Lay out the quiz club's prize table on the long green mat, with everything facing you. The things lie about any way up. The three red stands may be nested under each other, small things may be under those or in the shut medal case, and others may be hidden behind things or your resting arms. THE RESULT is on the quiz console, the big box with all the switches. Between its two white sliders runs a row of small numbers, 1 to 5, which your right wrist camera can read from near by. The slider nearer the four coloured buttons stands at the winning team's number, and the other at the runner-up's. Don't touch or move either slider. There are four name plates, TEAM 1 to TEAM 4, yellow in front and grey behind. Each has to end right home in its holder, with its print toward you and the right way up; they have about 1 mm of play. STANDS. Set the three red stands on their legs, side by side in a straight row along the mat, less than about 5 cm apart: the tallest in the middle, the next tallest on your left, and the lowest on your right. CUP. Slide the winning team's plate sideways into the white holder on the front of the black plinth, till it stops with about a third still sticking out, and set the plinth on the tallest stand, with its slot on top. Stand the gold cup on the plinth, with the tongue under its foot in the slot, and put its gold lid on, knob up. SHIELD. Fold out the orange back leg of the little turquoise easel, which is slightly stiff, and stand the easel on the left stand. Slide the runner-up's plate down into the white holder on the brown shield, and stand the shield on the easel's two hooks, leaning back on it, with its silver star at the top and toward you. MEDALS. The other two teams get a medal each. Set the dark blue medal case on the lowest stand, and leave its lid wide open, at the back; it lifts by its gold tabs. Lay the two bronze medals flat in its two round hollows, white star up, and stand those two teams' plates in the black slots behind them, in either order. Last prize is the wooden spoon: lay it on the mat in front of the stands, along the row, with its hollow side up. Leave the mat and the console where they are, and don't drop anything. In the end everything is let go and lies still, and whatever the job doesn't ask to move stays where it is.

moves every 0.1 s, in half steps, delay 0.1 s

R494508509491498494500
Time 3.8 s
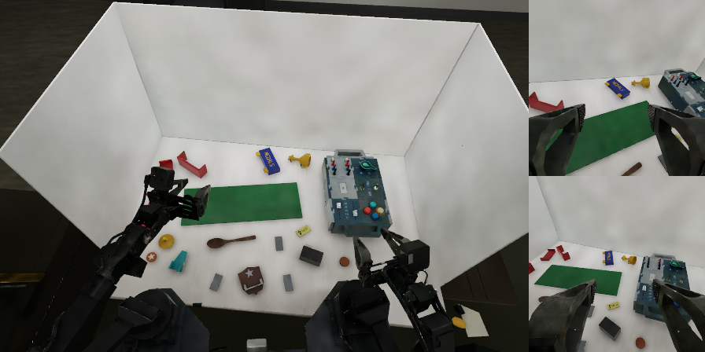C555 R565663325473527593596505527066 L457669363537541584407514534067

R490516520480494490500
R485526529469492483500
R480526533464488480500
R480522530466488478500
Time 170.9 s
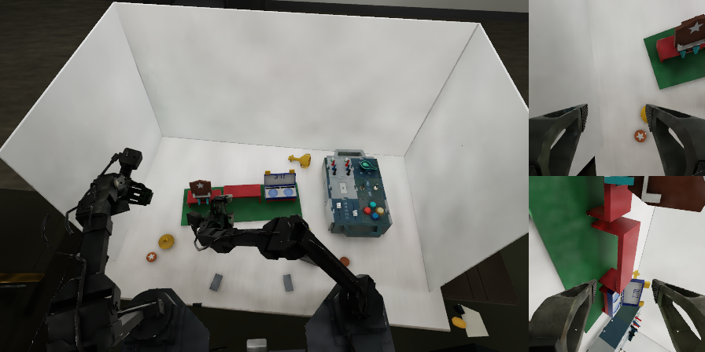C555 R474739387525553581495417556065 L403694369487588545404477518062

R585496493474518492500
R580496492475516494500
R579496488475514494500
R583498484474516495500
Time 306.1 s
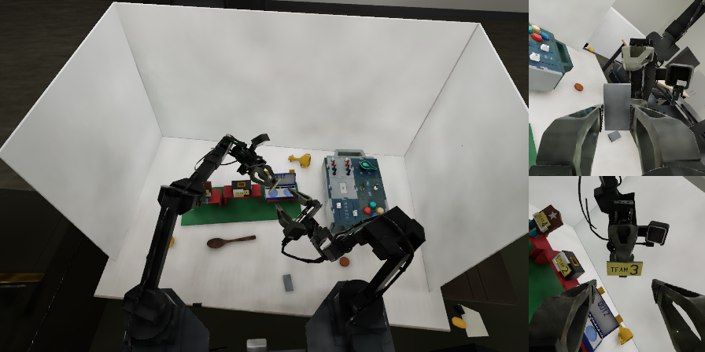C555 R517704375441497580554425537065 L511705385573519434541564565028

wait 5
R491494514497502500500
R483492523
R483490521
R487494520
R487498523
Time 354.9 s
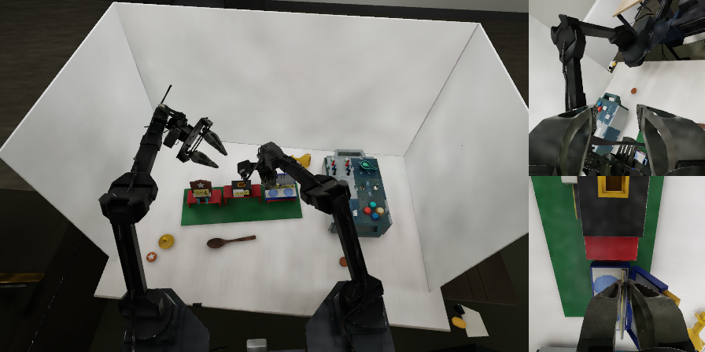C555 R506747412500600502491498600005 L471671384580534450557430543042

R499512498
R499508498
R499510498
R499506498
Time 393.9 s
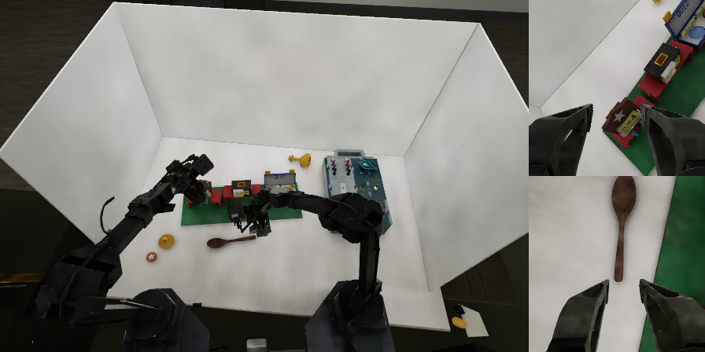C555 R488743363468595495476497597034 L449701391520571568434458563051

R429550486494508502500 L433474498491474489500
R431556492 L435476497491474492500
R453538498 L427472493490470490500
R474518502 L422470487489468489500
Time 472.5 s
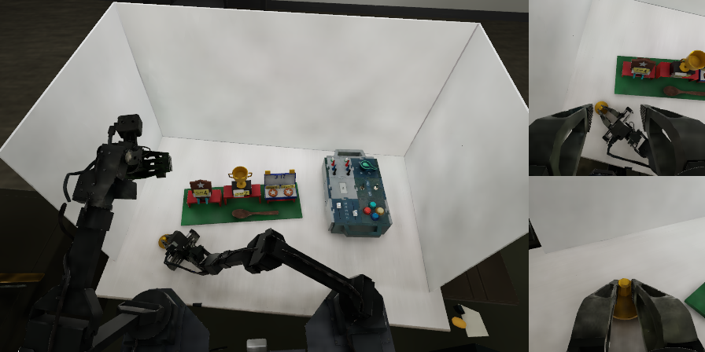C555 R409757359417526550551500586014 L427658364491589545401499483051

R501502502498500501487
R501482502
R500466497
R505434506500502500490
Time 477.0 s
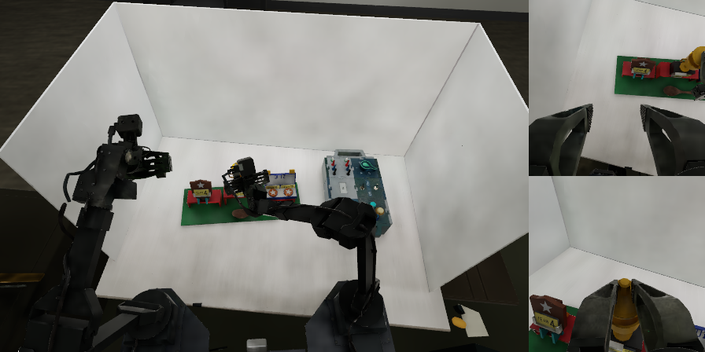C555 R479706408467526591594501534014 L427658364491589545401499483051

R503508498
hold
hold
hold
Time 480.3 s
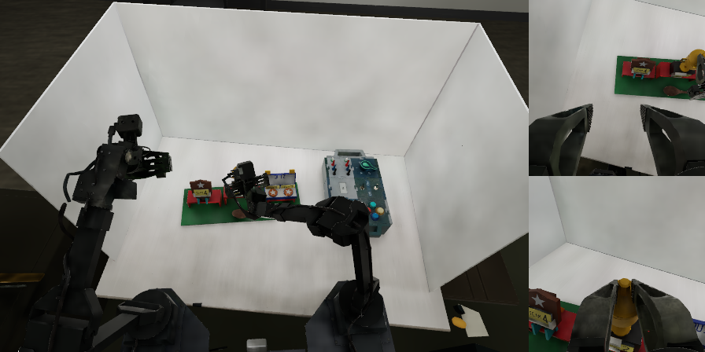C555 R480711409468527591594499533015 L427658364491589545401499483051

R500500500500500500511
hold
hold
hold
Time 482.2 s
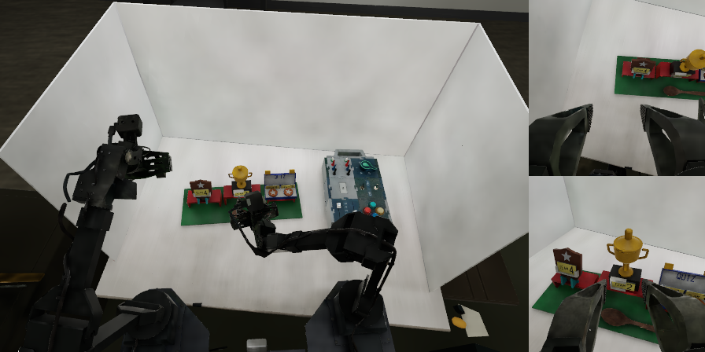C555 R487712378469532589595502533049 L427658364491589545401499483051

R527526447493502498507
R528522458
R533522464496502498500
R534520466
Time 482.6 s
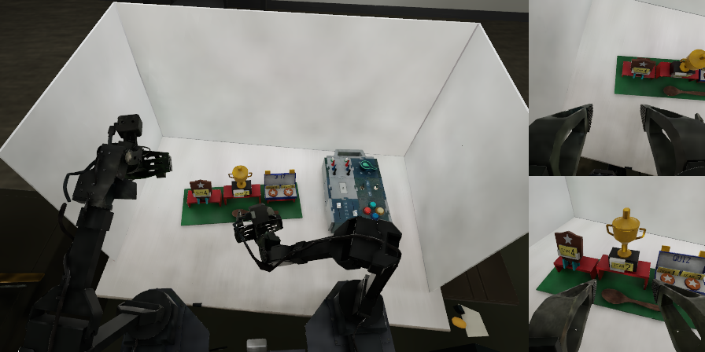C555 R491716369469535588595502532065 L427658364491589545401499483051

R527516469496502498500
R526516475
R523514480
R521512484
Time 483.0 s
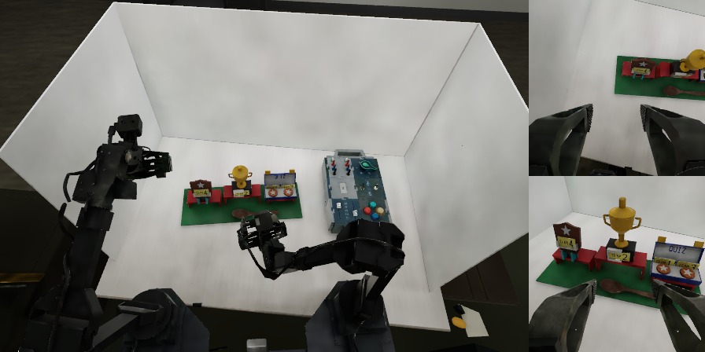C555 R494718365470537588595502531065 L427658364491589545401499483051

R521512484498502497500
R521512484
R521512484
R517510489
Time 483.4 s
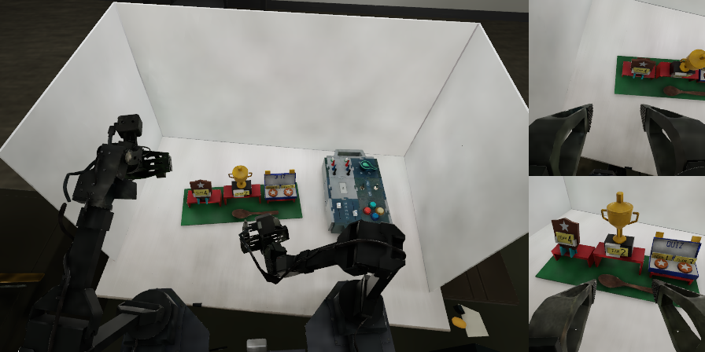C555 R496719363471538588595502531065 L427658364491589545401499483051

R514508492
R512506496
R512506496
R512506496
R513506497
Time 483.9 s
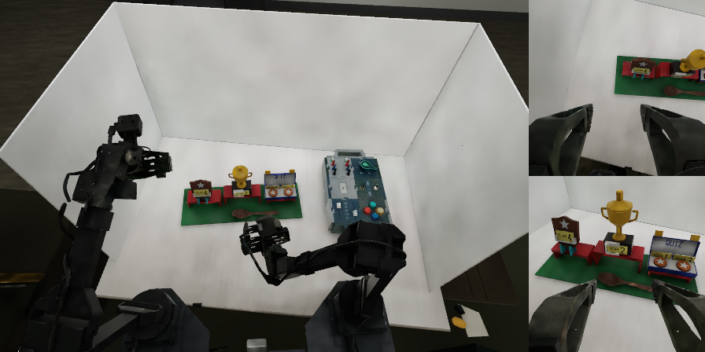C555 R496720362471538588595502531065 L427658364491589545401499483051

R509504498
R504502499
hold
hold
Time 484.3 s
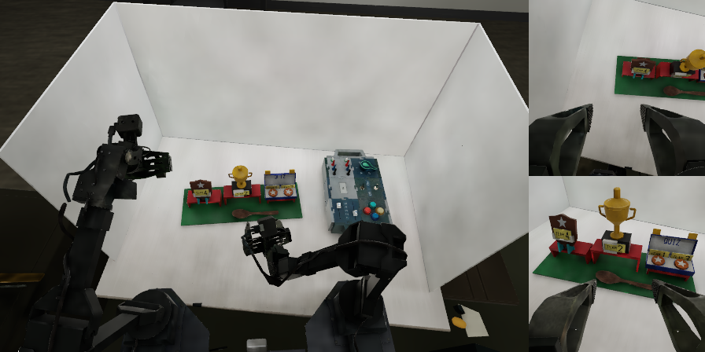C555 R497720361472539588595501530065 L427658364491589545401499483051

hold
hold
hold
hold
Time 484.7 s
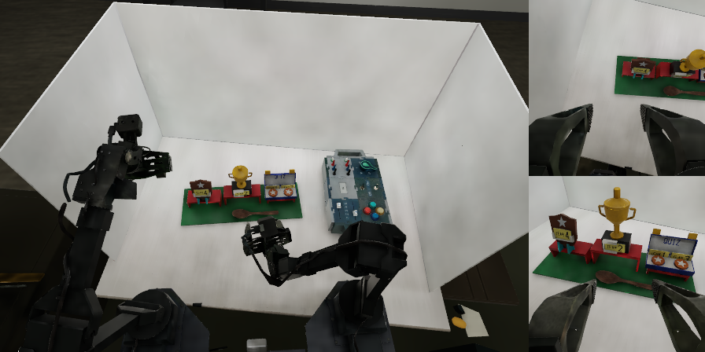C555 R498720361471538588595501530065 L427658364491589545401499483051

hold
hold
hold
hold
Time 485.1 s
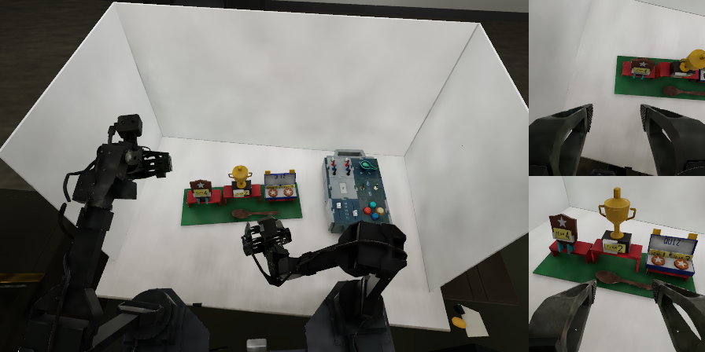C555 R497720361471538588595501531065 L427658364491589545401499483051

hold
hold
hold
hold
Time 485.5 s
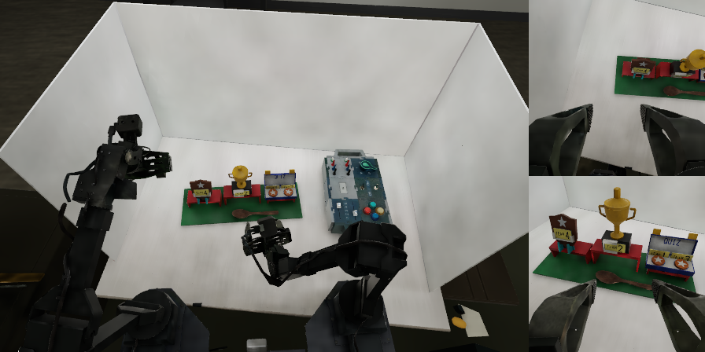C555 R498720361471538588595501531065 L427658364491589545401499483051

done
